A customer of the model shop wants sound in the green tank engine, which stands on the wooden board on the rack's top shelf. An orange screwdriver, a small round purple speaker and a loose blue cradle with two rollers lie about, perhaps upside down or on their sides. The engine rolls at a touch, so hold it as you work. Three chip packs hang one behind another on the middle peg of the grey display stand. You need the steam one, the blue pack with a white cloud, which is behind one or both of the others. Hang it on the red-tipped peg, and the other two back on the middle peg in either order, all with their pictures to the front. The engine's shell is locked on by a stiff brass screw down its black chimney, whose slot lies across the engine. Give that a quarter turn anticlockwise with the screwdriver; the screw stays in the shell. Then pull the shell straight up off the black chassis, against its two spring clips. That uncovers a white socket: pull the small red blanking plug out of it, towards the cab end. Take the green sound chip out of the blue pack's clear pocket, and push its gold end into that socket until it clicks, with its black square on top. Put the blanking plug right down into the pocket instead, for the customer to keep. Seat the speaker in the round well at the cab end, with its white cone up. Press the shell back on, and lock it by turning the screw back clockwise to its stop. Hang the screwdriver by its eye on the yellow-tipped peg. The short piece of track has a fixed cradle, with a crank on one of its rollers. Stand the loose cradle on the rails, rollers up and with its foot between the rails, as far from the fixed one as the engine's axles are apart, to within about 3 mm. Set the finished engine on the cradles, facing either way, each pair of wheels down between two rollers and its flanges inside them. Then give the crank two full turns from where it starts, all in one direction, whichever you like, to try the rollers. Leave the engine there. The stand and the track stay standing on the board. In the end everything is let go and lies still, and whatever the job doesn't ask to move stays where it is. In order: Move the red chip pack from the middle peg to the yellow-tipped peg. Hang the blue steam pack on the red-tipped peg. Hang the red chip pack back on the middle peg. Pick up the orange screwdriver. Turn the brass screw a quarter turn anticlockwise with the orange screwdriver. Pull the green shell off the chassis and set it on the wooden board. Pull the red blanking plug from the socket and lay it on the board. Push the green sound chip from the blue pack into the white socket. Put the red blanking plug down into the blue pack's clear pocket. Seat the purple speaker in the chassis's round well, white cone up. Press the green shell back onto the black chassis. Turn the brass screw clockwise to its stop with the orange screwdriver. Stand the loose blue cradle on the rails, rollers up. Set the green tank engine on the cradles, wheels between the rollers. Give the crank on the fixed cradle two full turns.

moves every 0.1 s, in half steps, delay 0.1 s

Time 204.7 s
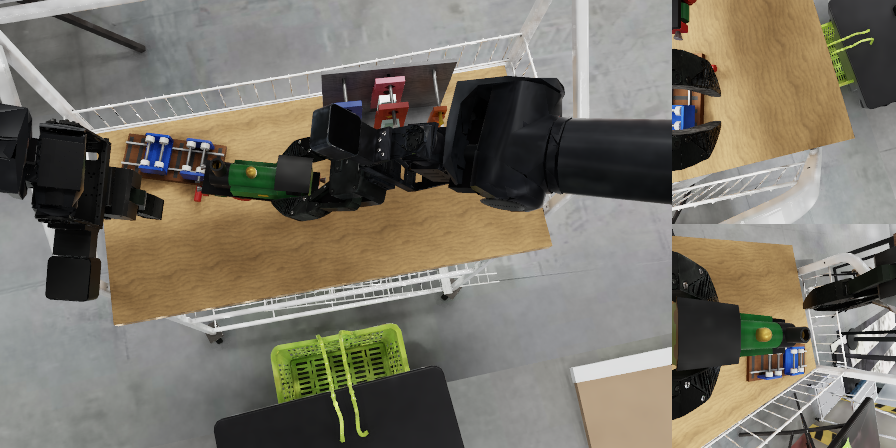C576 R479707317424564506508501600048e595618284 L435712309501599511400500509030e401633240

R442488530e457516517
R422480531502502504490
R452482523
R456486525
R442490530
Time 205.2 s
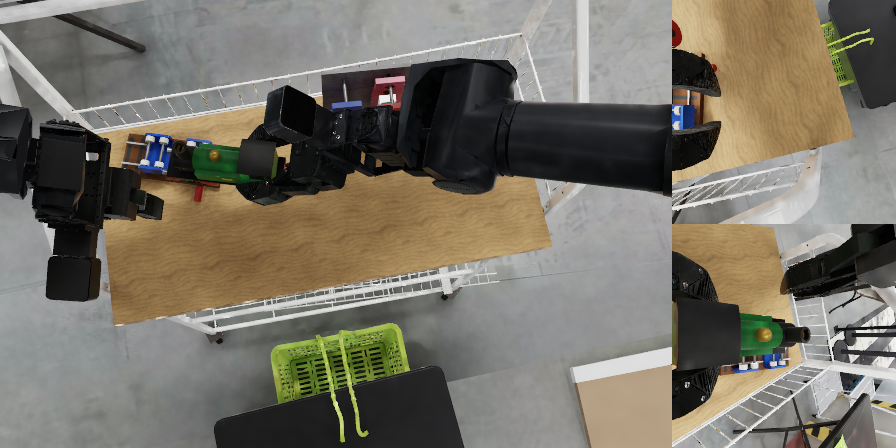C576 R468707323424565507510500599048e585621288 L435712308501599511400500509030e401633240

R424484531502502504490
R454486523 Le500488504
R462490523 Le500486504
R456494525
R446488520
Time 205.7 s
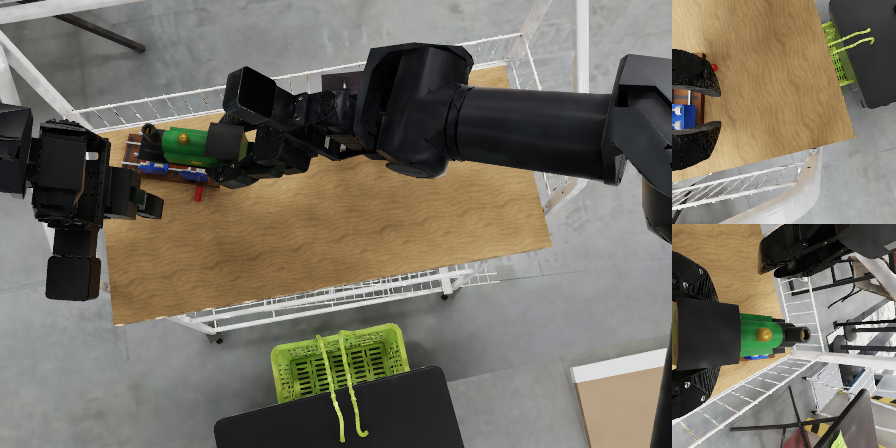C576 R456708328424565508511500599048e574623291 L435712309501599512400500509030e401631240

R458490521
R469490520502502502490e476516500
R479488513e488512499
R481492507
R483498507
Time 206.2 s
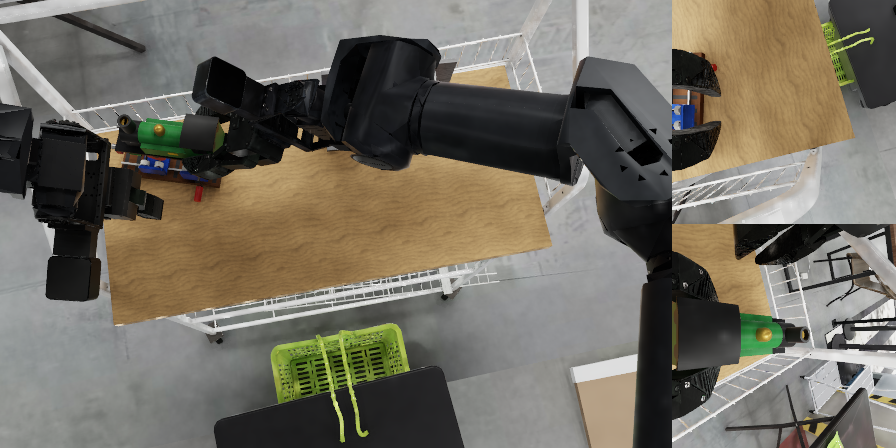C576 R449709332424565509512500599048e566626291 L435712309501599511400500509030e401631240

R484500505
R483498507
R483498507
R486498505
R488496505
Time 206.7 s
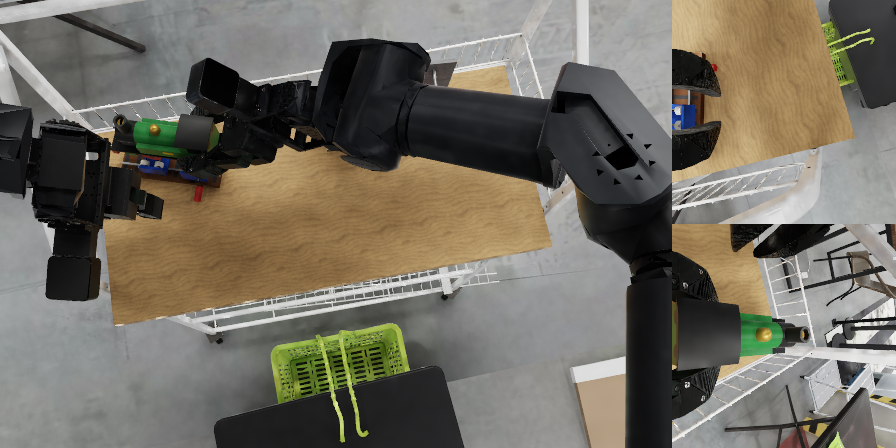C576 R446711333424565509512500599048e563628291 L435712309501599511400500509030e401631240

R492492503 Le500490504
R492488501 Le500490504
R494486502
R494488502
R492488501
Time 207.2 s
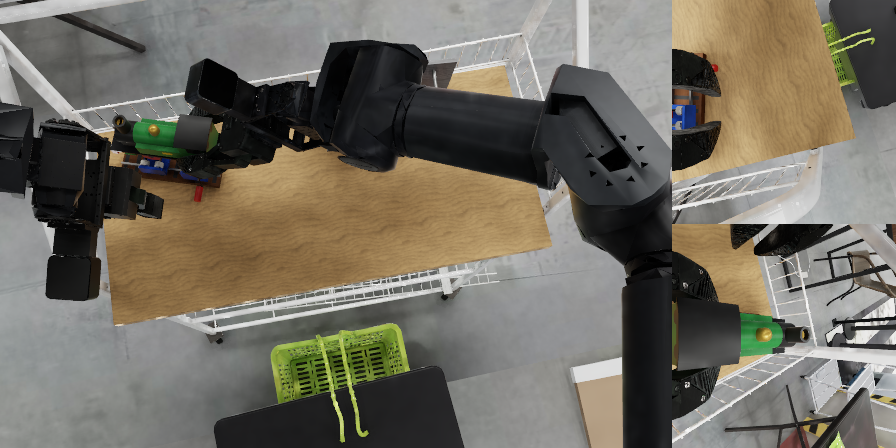C576 R446712333424565509512500599048e562629290 L435712309501599512400500509030e400630240

R494490502
R496490502
R498492502
R498496500
hold
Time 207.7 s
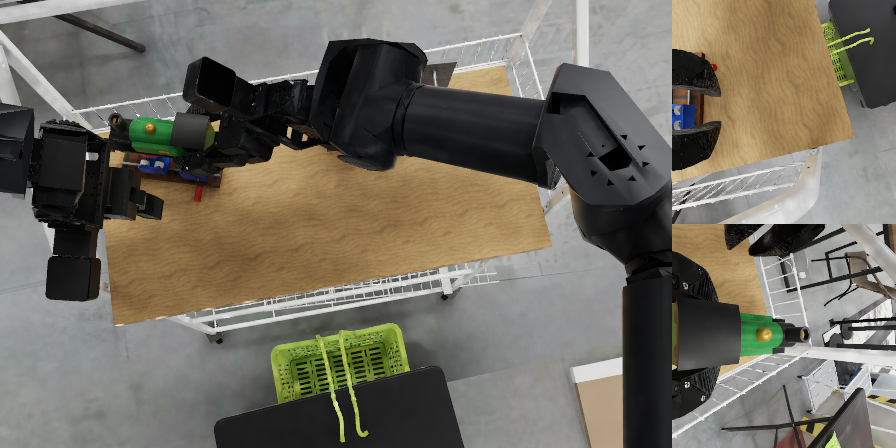C576 R445711333424564509512500599048e562629290 L435712309501599511400500509030e400630239

hold
L508504501506500498500
L514508503514500499500
L520514501524502498500
L528518502532502496500
L530520500534502496500
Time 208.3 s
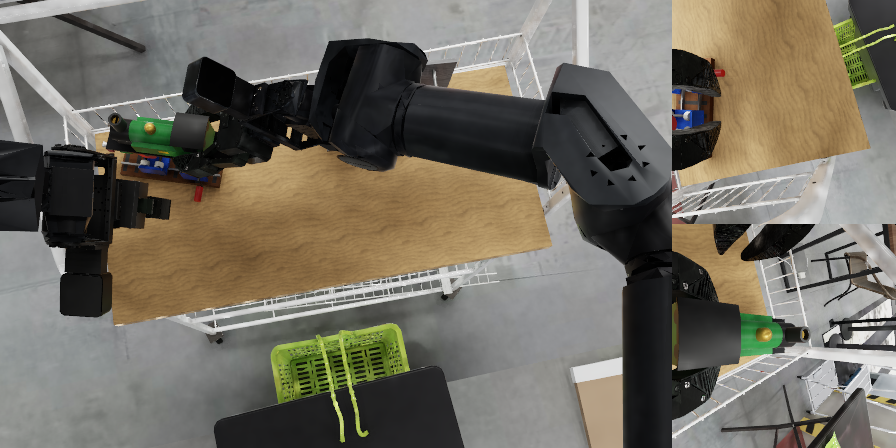C576 R445711333424564509512500599048e562629290 L437713310502597526400500509030e396633233

L534520498532504496500
L532520498532504496500
L530520498532504496500
L519516493518502497500
L517514493514502497500
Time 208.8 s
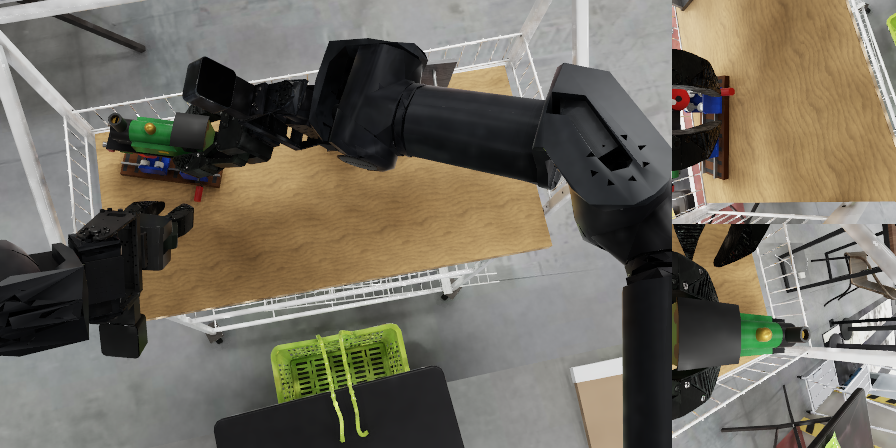C576 R445711333424564509512500599048e562629290 L445718311506584553401501511030e389641217

L514510503518500497500
L514516495516502499500
L514512495514502499500
L512512495512500499500
L514512497512500499500
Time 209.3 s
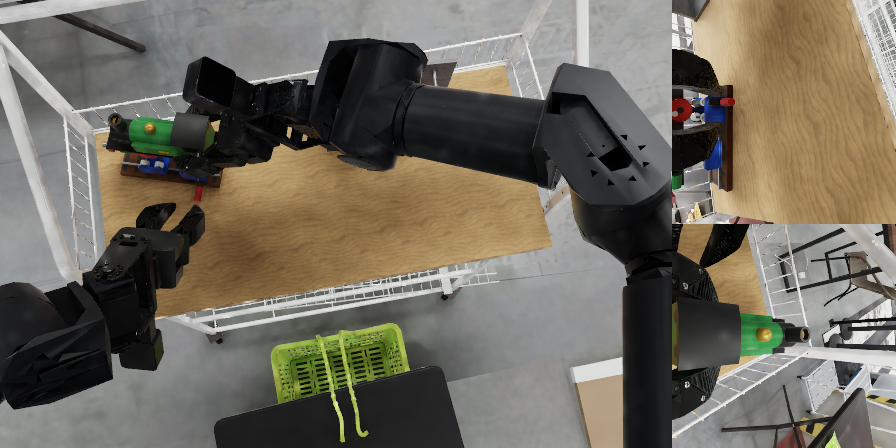C576 R445711333424564509512500599048e562629290 L448719313508575566401500511030e388645211

L514514497514502499500
L508510497508502499500
L503510492
hold
hold
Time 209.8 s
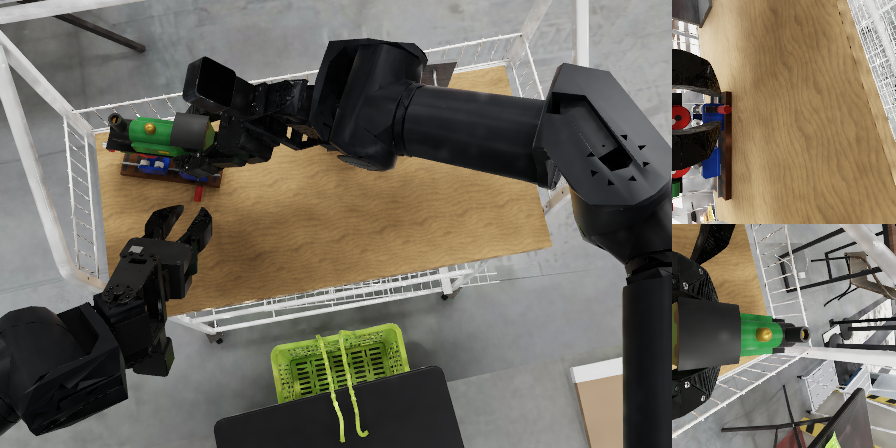C576 R445710333423564509512500599048e562629290 L450721312509571570401501512030e388647209

hold
R500506498
R500510494500500502490
R500512494
R502514494
R502512498
R502510498
R502508500
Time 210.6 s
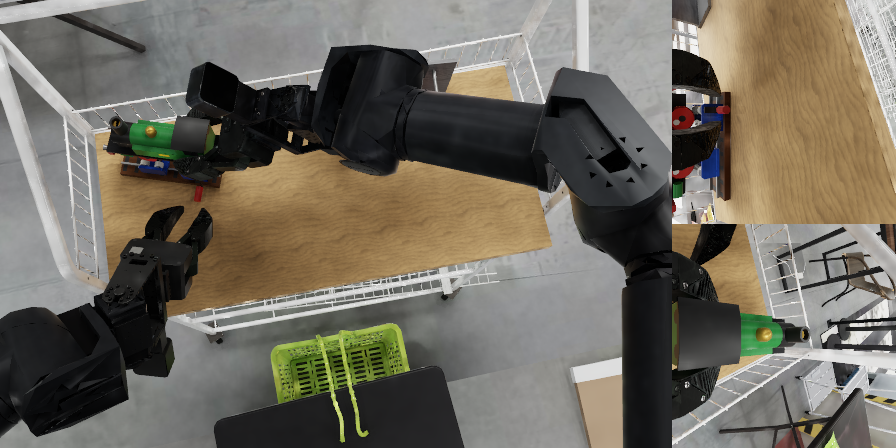C576 R445712332423563509512500599048e562630290 L450721312509571570401501512030e388647209

R500506498
R500506498
R500506496
R500504498
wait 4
R500502498
R498502496
R498504498
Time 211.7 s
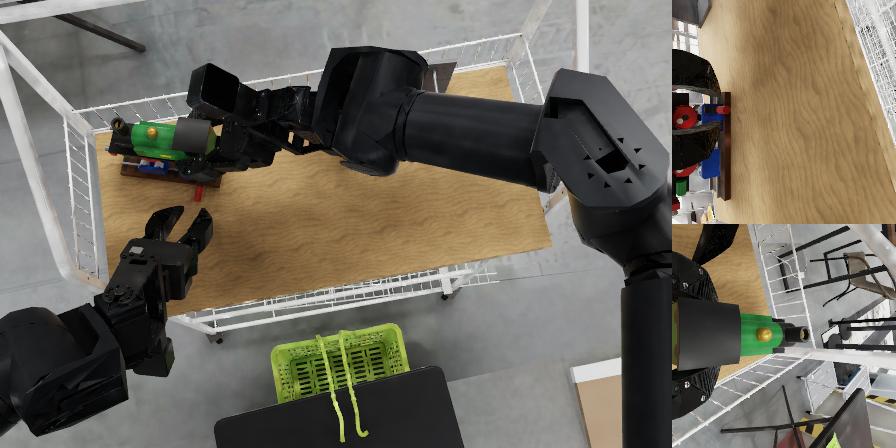C576 R445713332423563509512500599048e562630290 L450721312509570570401501512030e388647209

R498504498
R500506498
R502506500
R502506500
R502504500
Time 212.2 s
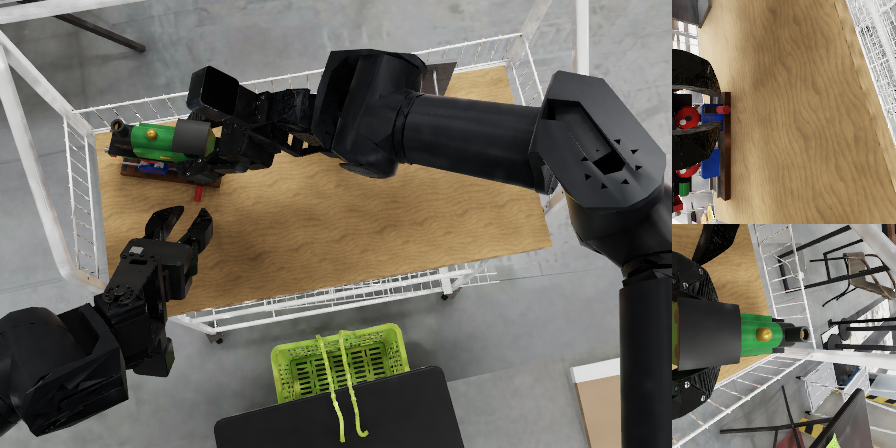C576 R445714332423563509512500599048e562631290 L450721312509570570401501512030e388647209

hold
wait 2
R500502500500500500521
R500502500500500500521
R502502498500500500519
R502504498500500500509
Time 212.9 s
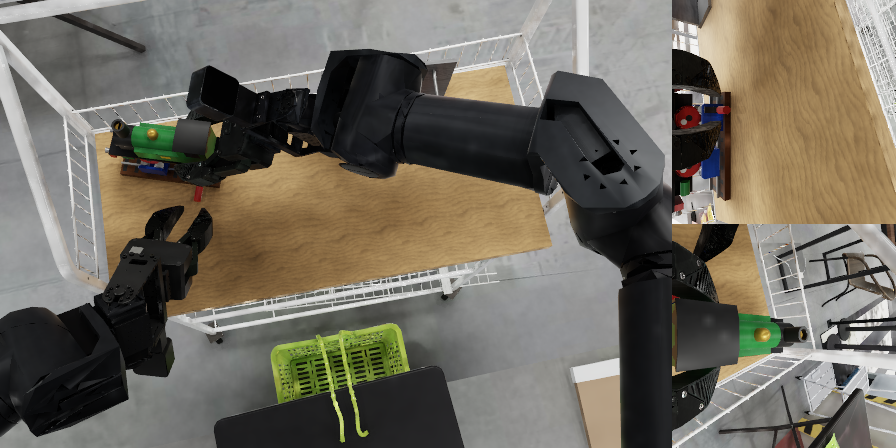C576 R444713332423563509512500599062e562631290 L450721312509570570401501512030e388647209

R502504498
R504502500
hold
hold
R518482497
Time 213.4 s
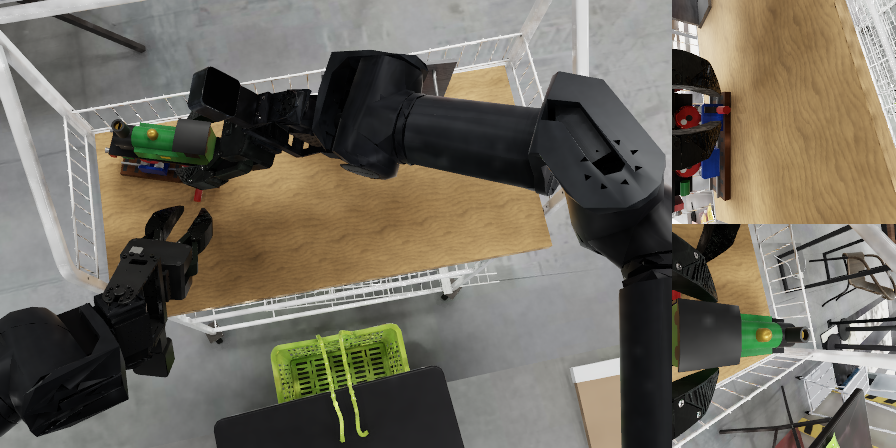C576 R445714332423563509512500599068e563630290 L450721312509570570401501512030e388647209

R536462497
R554432498
R561414488
R553414488
R543424489
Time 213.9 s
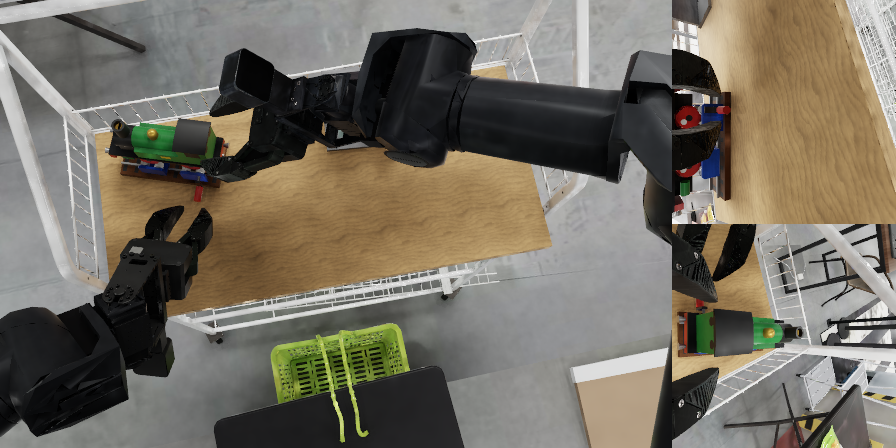C576 R457700331423563510512500599068e576622290 L450721312509570570401501512030e388647209

R521458491e533488492
R504484498e512504497
R497502492
R500502496
hold
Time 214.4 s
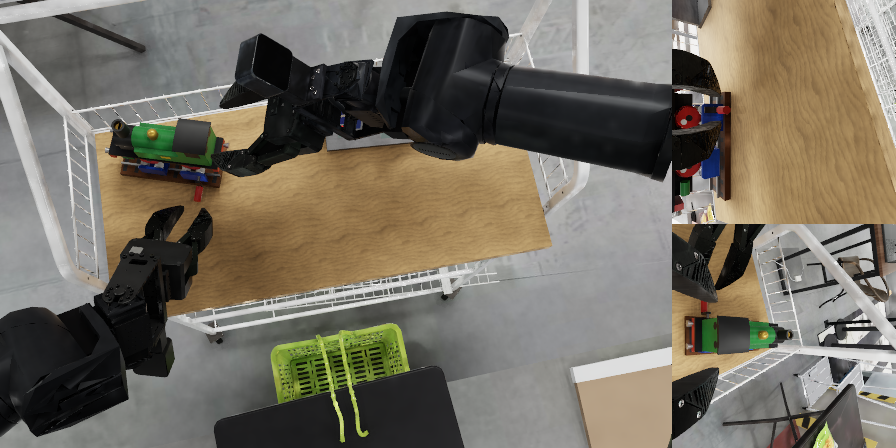C576 R461693330423563509512500599068e583619289 L450721312509570570401501512030e388647209

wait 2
L501508510
L501516518
L501518518
L501516512
L503514510
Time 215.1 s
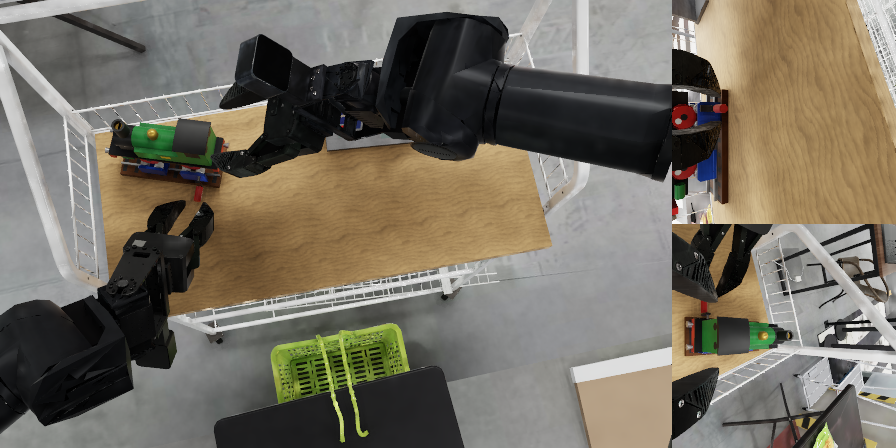C576 R461693330422563509512500599068e583619289 L450723315509570571401500512030e389648211

L503514510
L503514510
L501514510
L501512508
L502508504500500500469
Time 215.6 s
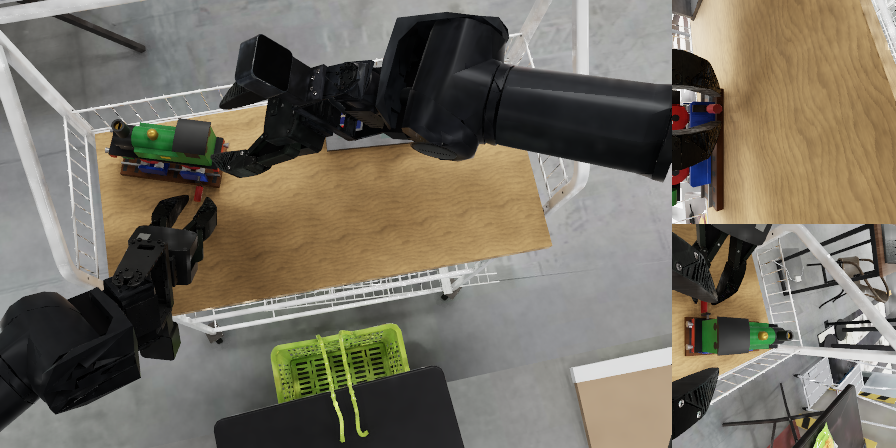C576 R461693330422563509512500599068e583619289 L450726318509570571401500512030e391650213

L502504500500500500469
L502504498498500500478
L502502498498500500490
L500502500500500500490
L498502500500500500490
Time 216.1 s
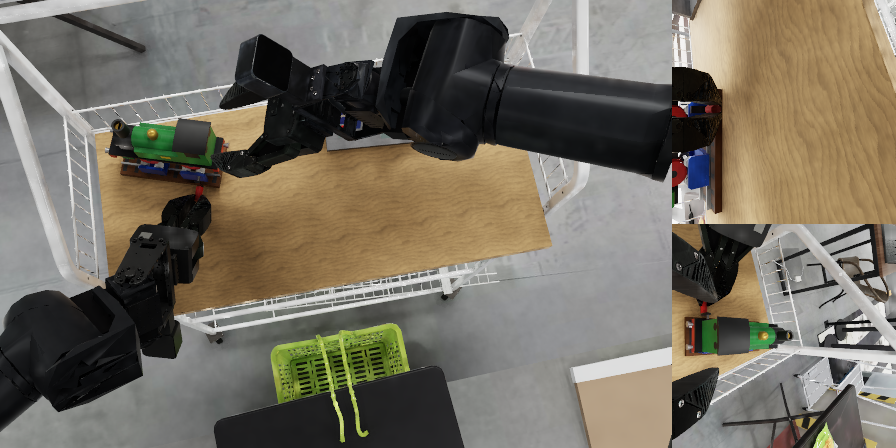C576 R461693330422563509512500599068e583619289 L451726318509570571401501512010e391650213

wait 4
L504502498
L510500499
L512498497
L516496497
L516492497
L516490497
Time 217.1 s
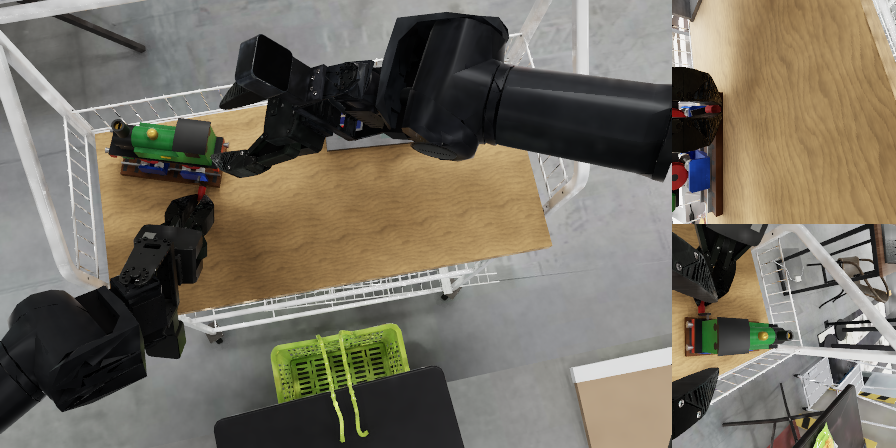C576 R461693330422563509512500599068e583619289 L452726318509570571401500512010e392650214

L512486497
L510484497
L506484498
L502484500
L500484500
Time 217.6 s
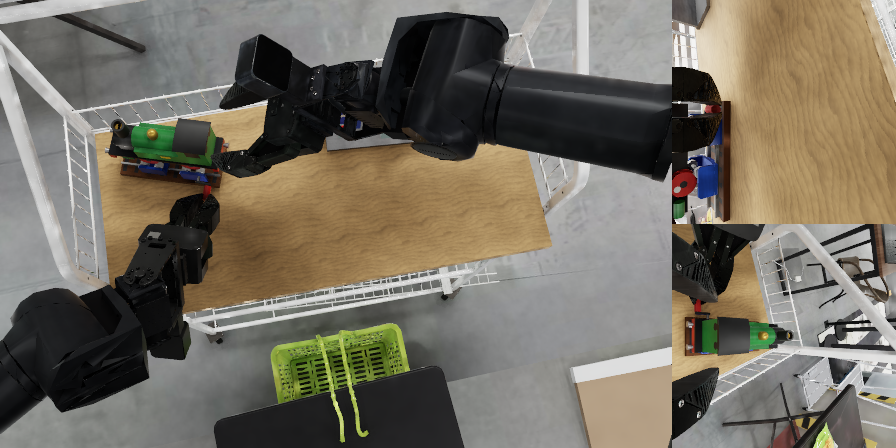C576 R461693330422563509512500599068e583619289 L454723318509570570401501512010e391650214

L496484500
L494484500
L490486501
L488488501
L486490501
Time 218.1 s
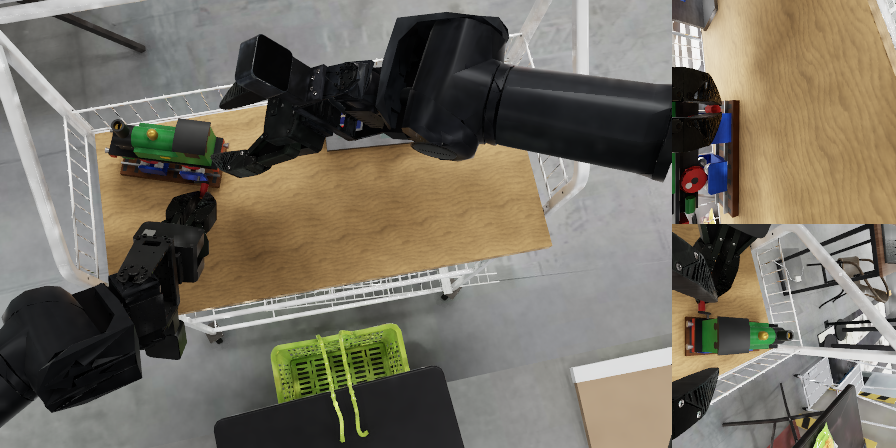C576 R461693330422563509512500599068e583619289 L454720318510570570401501512010e391649214

L484492503
L482496503
L480500503
L478502502
L478506502
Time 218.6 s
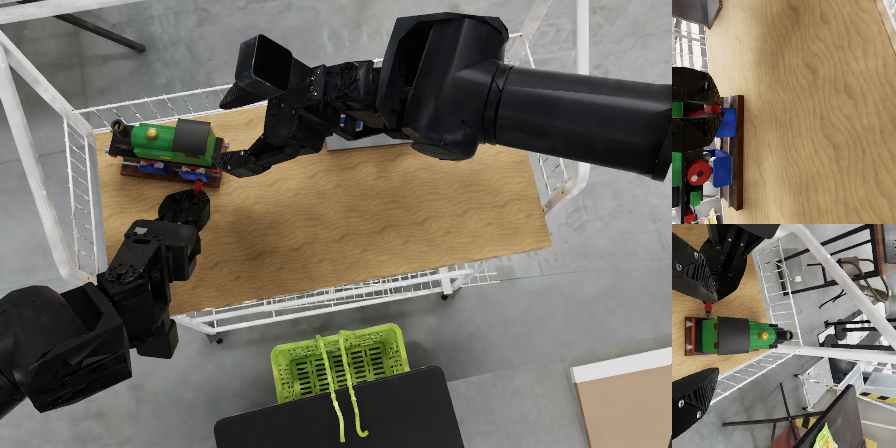C576 R461693330422563509512500599068e583619289 L452719318511570571401502513010e389647213

L476508502
L478514502
L490514499
L496508498
hold
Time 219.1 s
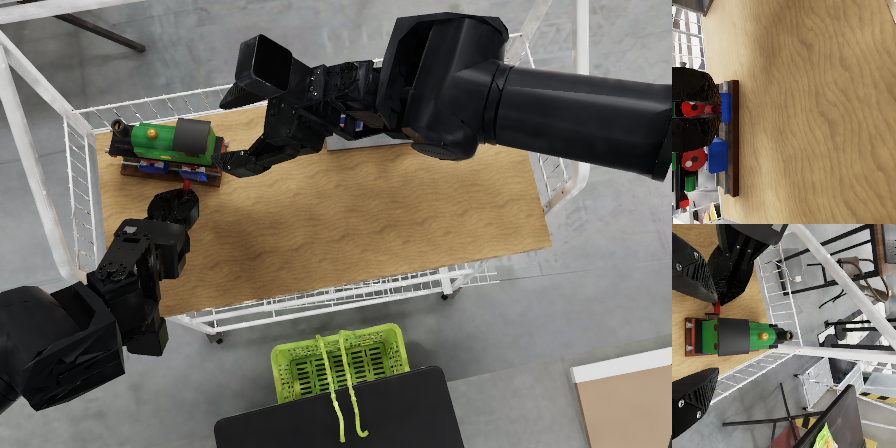C576 R461693330422563509512500599068e583619289 L447721319509570571401501512010e389647212

hold
hold
L500506498
L498510500
L500514498
L500516498
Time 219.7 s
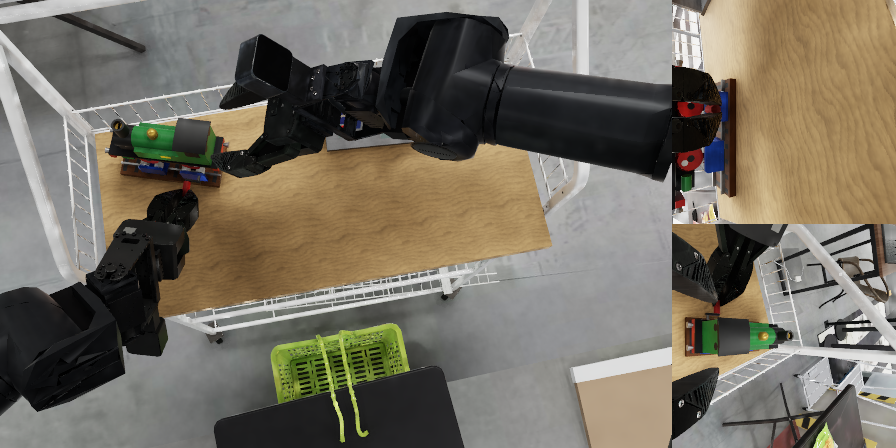C576 R461693330422563509512500599068e583619289 L447722319509570571401501512010e389647212

L504516498
L506514498
L508512499
L510512497
L512510497
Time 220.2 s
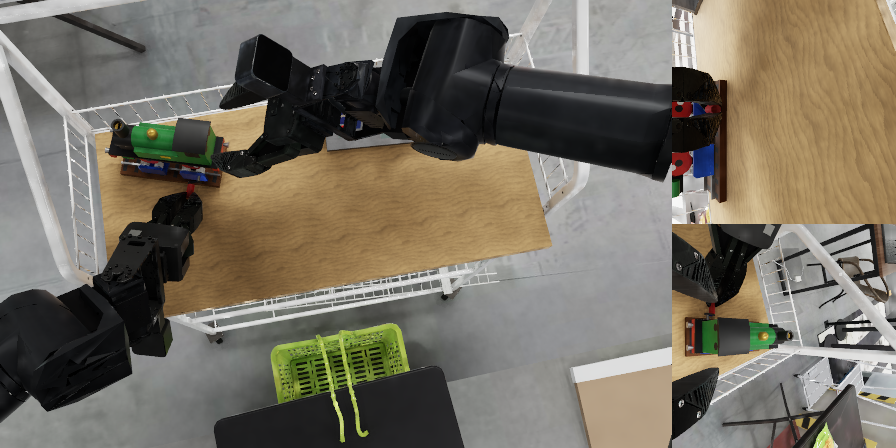C576 R461693330422563509512500599068e583619289 L448725319509570571401501512010e390649212

L512508497
L514506497
L514504497
L514500497
L516498497
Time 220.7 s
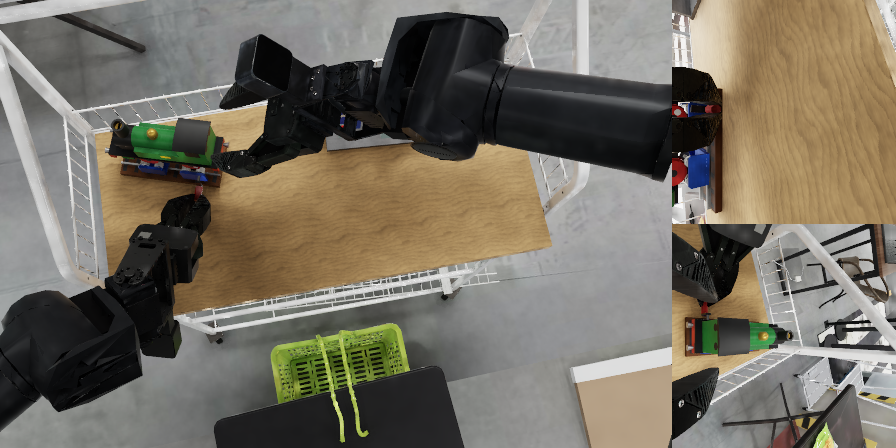C576 R461693330422563509512500599068e583619289 L451726318509570571401501512010e391650213

L516496497
L516492497
L514488497
L512486497
L508486499
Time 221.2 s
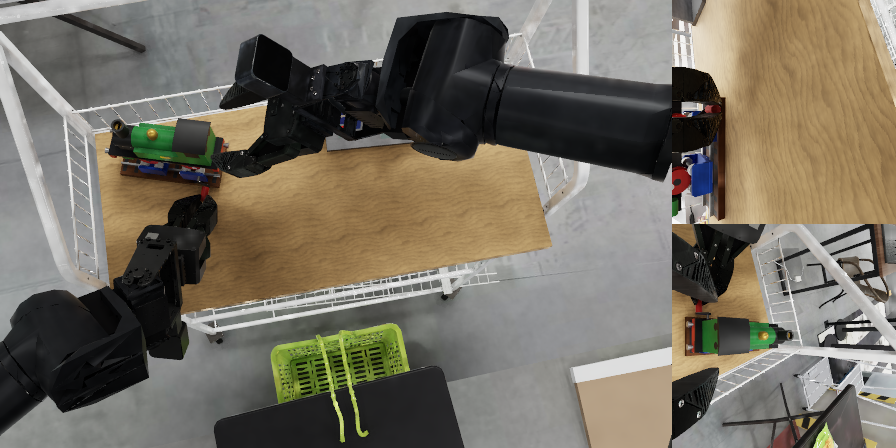C576 R461693330422563509512500599068e583619289 L454725318509570571401501512010e392650214

L506484500
L504484500
L500484500
L496484502
L494484502
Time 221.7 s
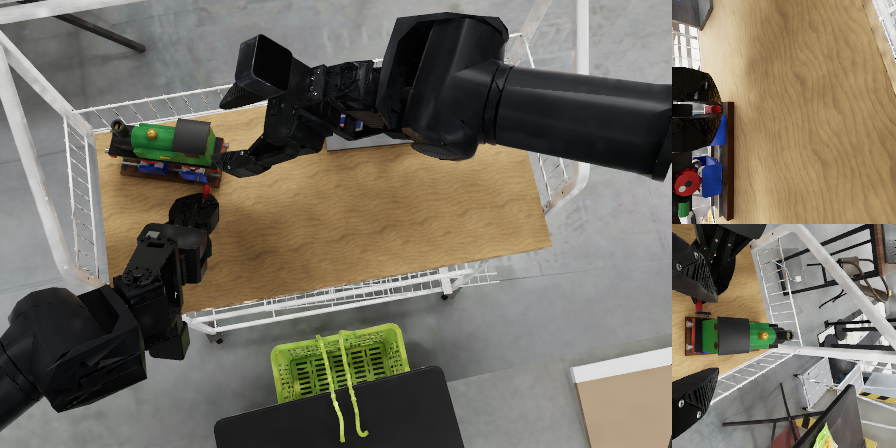C576 R461693330422563509512500599068e583619289 L454722317509570570401501512010e391649214

L490486501
L488488503
L486490503
L484492503
L482496503
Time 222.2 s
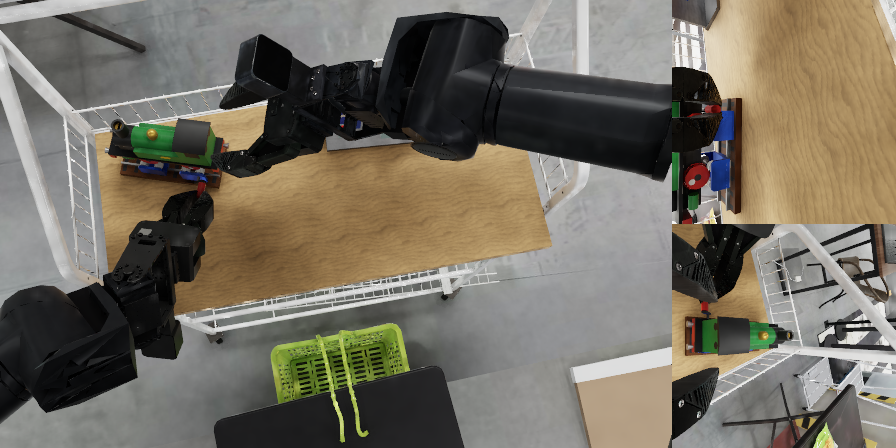C576 R461693330422563509512500599068e583619289 L453719318510570570401501513010e390648213

L480500503
L480502505
L478506504
L478510504
L476514504
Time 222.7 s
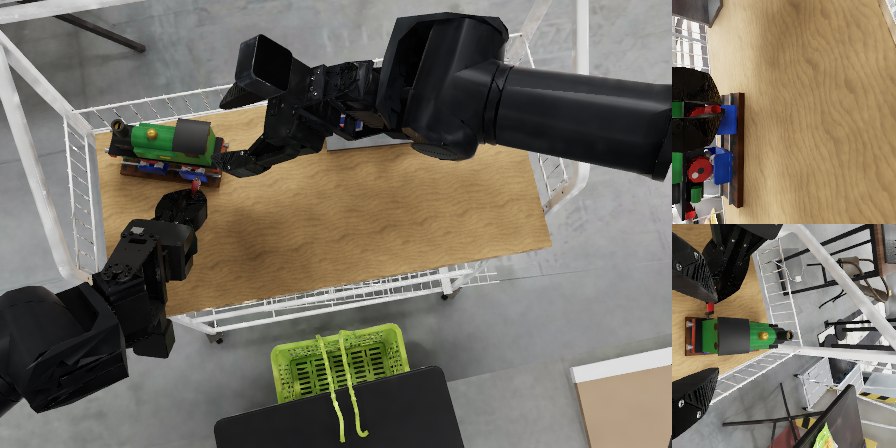C576 R461693330422563509512500599068e583619289 L450719318510570571401502513010e389647212

L500500500500500500490
L500500500
L506496500
hold
hold
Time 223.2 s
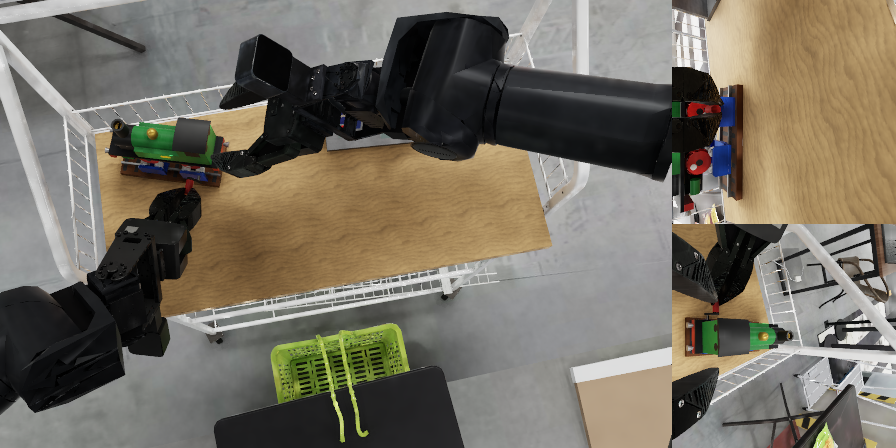C576 R461693330422563509512500599068e583619289 L449719319510570571401501512010e389646212

hold
L498502500
L496504500
L496506500
L496508500
L496510500
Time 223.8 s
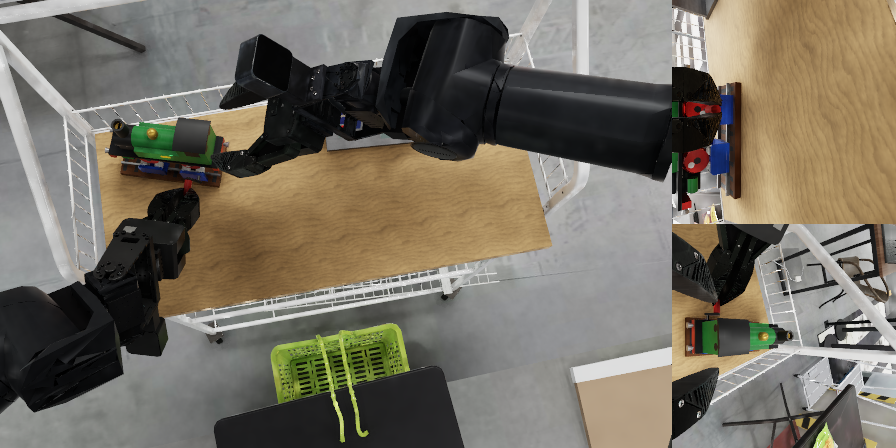C576 R461693330422563509512500599068e583619289 L448720319510570571401501513010e389646212

L498510500
L500510500
L500510500
L502510500
L504510498
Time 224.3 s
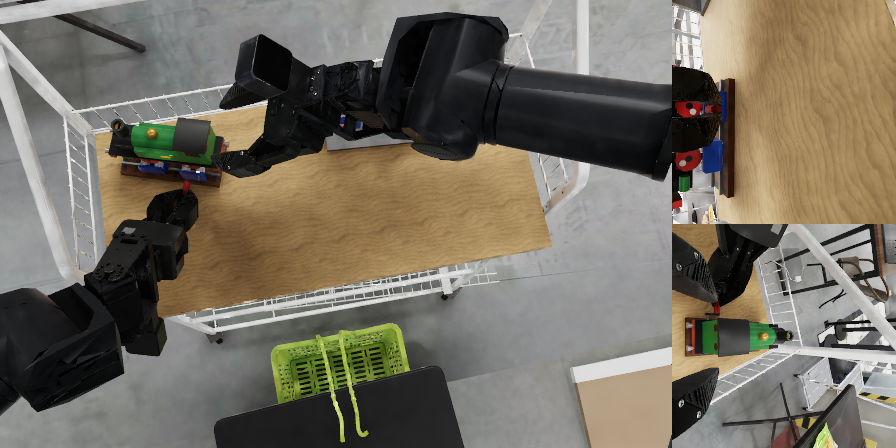C576 R461693330422563509512500599068e583619289 L447722319510570571401501513010e389647211

L504510498
L506510498
L508510499
L508510499
L510508499
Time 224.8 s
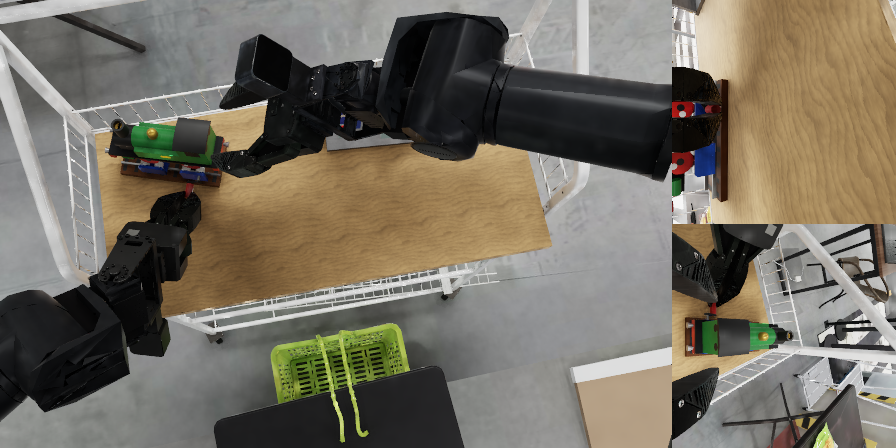C576 R461693330422563509512500599068e583619289 L448725319510570571401501513010e390648212

L510506499
L512504499
L512504499
L512502499
L512500499
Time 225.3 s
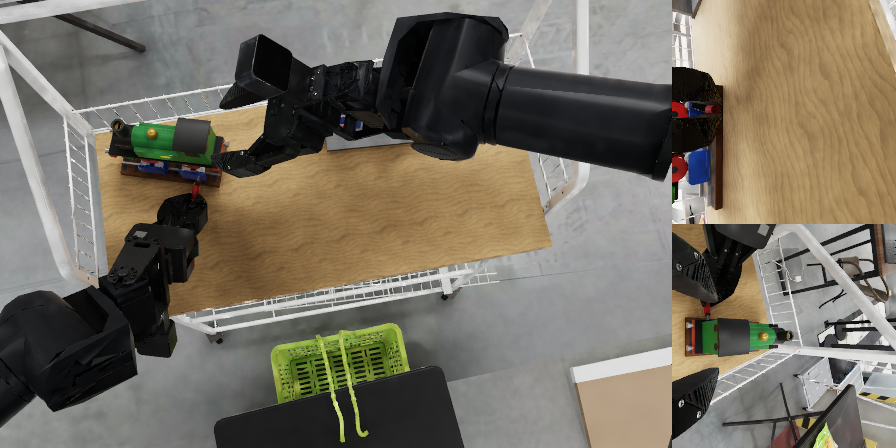C576 R461693330422563509512500599068e583619289 L450726318510570571401501513010e390649212

L512498499
L512498499
L512496499
L514494497
L514492499
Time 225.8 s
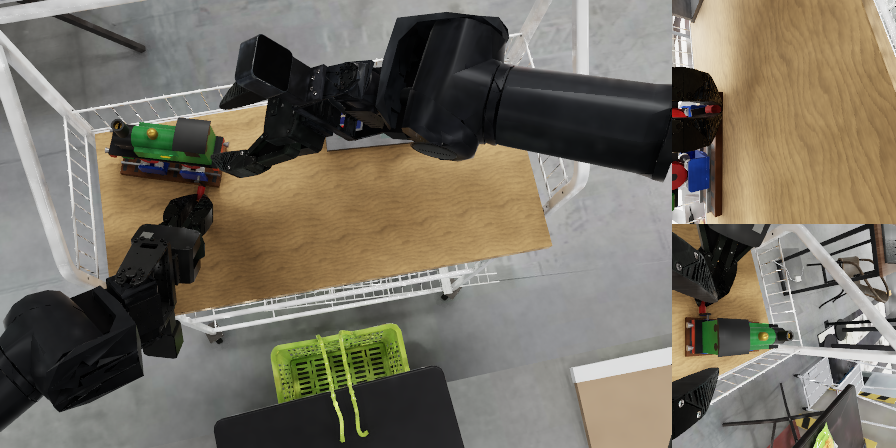C576 R461693330422563509512500599068e583619289 L452726318510570571401501513010e391650213

L510492499
L508494499
L506496500
L504498500
hold
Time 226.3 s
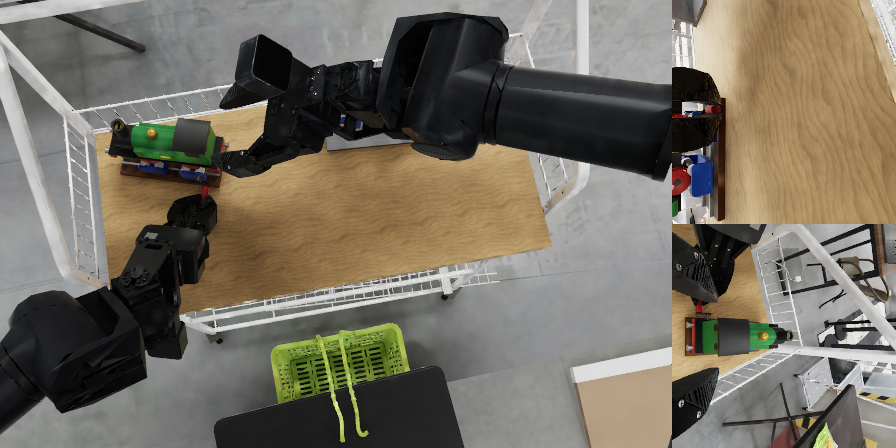C576 R461693330422563509512500599068e583619289 L453725318510570571401501513010e391650214

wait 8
L502500500500500500518
L502500500500500500518
L500498500500500500516
L494500502500498502508
L494500502
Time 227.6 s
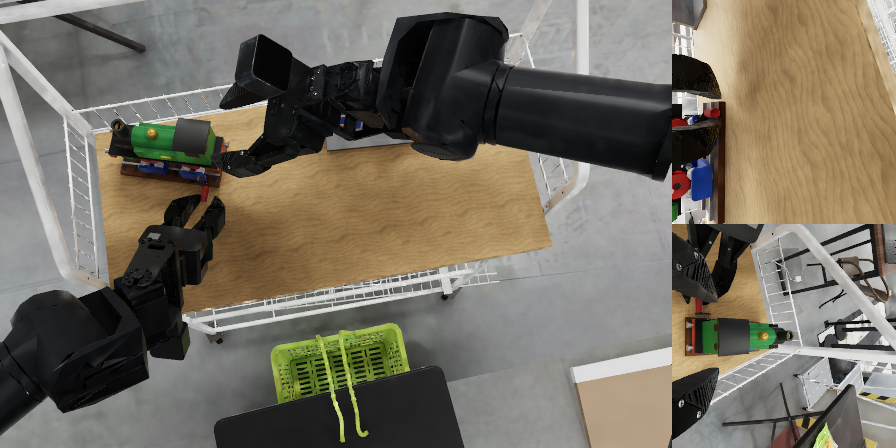C576 R461693330422563509512500599068e583619289 L454725318510570571401502513025e392650214

L496498502
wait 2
L499484492
L497468484
L496444474
L494432468
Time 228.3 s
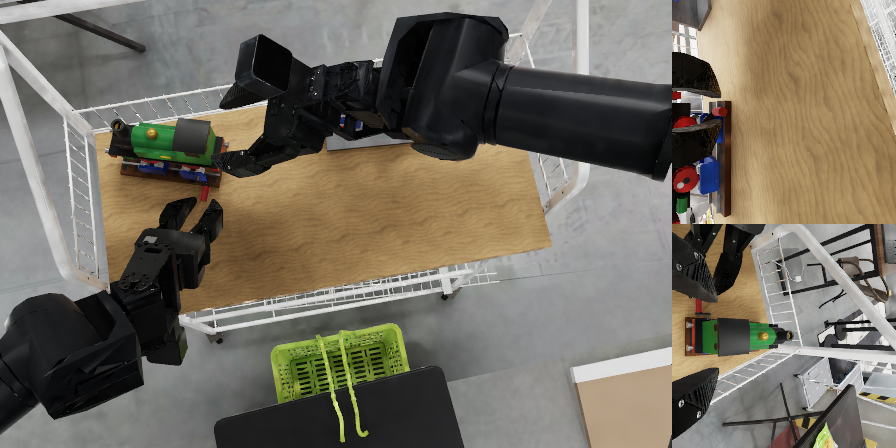C576 R461693330422563509512500599068e583619289 L453721315509571570401501512027e390648212

L496434470
L496444474
L497470486
L498488498
hold
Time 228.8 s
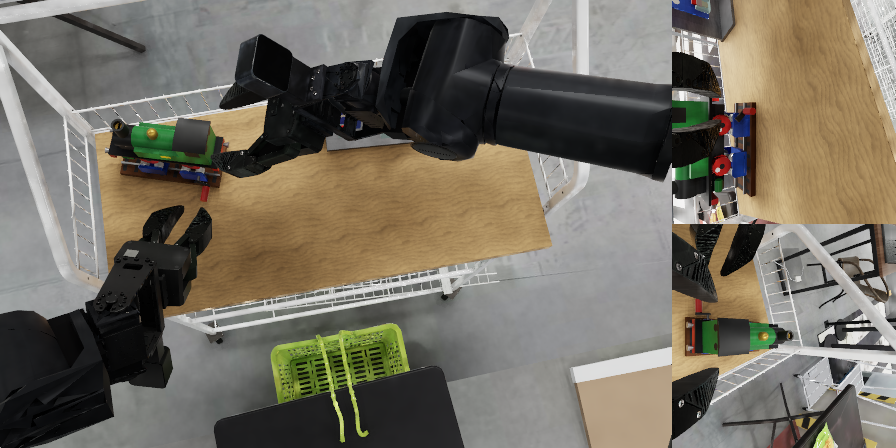C576 R461693330422563509512500599068e583619289 L453709309509570571401501512027e386642208

hold
hold
hold
hold
hold
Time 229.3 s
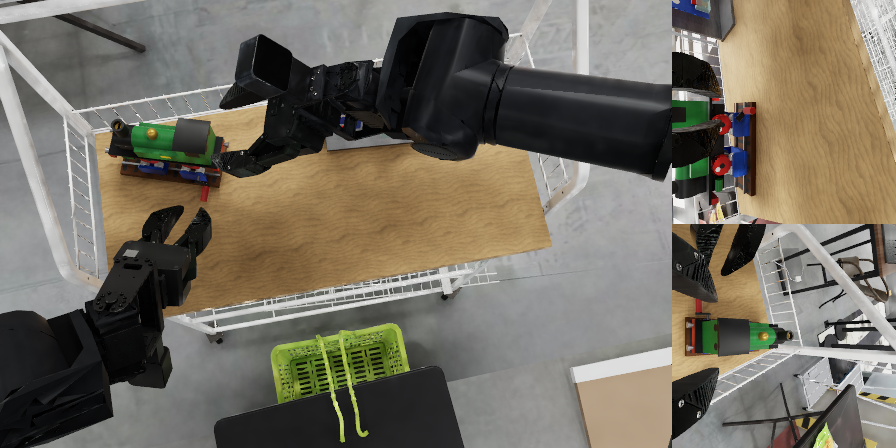C576 R461693330422563509512500599068e583619289 L452709309509570571401501512027e386642208

hold
hold
hold
hold
hold
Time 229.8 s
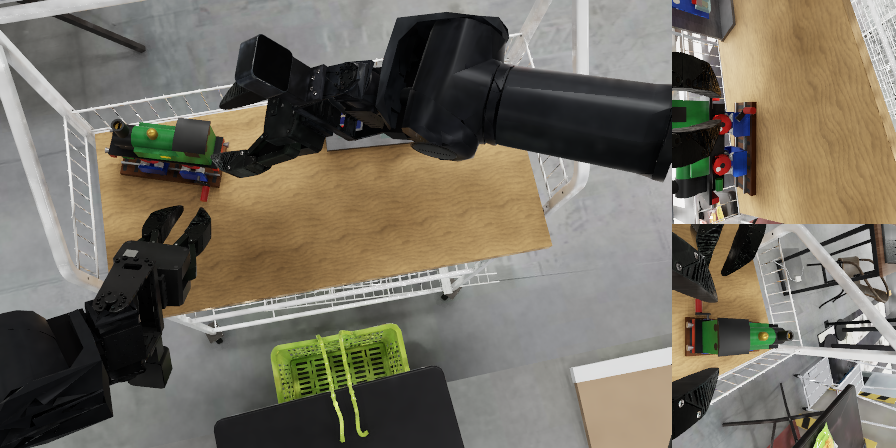C576 R461693330422563509512500599068e583619289 L452709309509570571401501512027e386642208

hold
hold
hold
hold
hold
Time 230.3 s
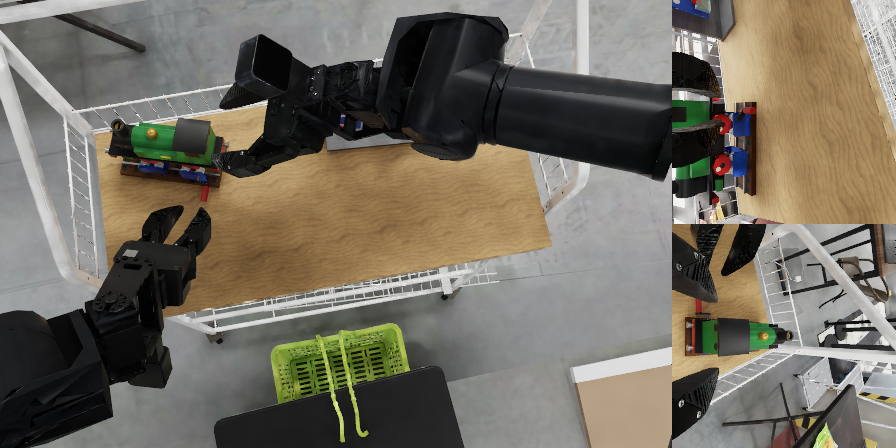C576 R461693330422563509512500599068e583619289 L452709309509570571401501512027e386642208

done
